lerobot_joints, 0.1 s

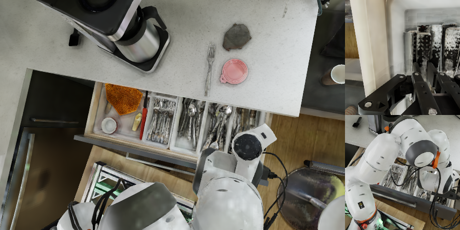R joints -38 35 -6 -133 -47 176 -3, 391 -338 -140, 4 -21 -98, -10 97 -21, 17. Camera 384 -153 753, 1 18 -98, 33 -93 -16
{"j1.pos": -38.3, "j2.pos": 35.0, "j3.pos": -6.1, "j4.pos": -132.5, "j5.pos": -46.6, "j6.pos": 176.2, "j7.pos": -3.4, "grip.pos": 19}

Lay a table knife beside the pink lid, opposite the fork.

{"j1.pos": -44.5, "j2.pos": 28.1, "j3.pos": 0.2, "j4.pos": -136.0, "j5.pos": -43.2, "j6.pos": 170.3, "j7.pos": -9.5, "grip.pos": 0}
